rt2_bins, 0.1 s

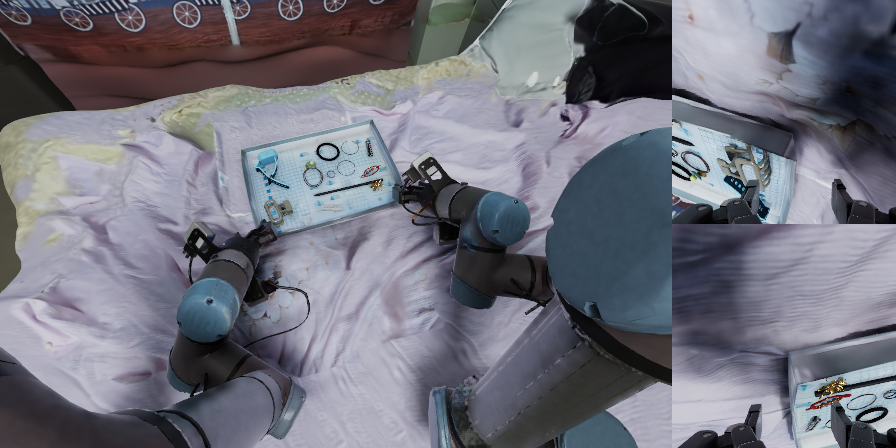R 525 -218 91, 67 14 -73, -1 98 19, 59. L 488 156 97, 70 -12 -70, -13 95 -28, 61. Camera 162 36 785, 40 -9 -91, -21 -98 0

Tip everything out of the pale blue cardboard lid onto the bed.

0 131 129 125 128 128 128 185 131 127 125 128 128 128 193
